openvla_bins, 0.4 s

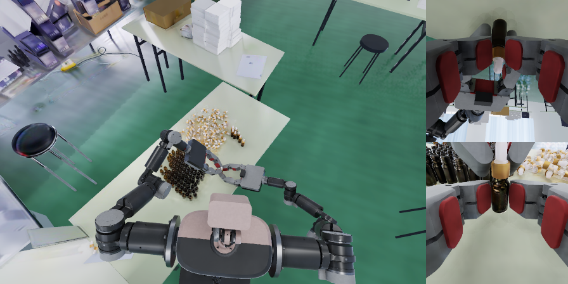R 48 183 1363, -89 -13 43, 36 -79 50, 23. L 42 168 1338, 67 48 56, 14 -83 55, 16. Camera 1300, 1 -51 -86

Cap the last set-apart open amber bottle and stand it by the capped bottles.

128 128 128 128 128 128 54 128 128 128 128 129 127 45
